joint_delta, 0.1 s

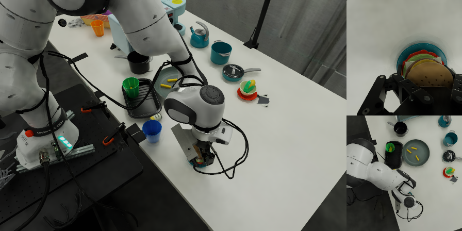R joints -24 35 -18 -124 27 156 -49, 389 -384 15, 0 0 -100, 25 97 0, 78. Camera 44 -638 791, 39 48 -78, 78 -63 0

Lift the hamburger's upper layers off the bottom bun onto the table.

R501497499496499501500460
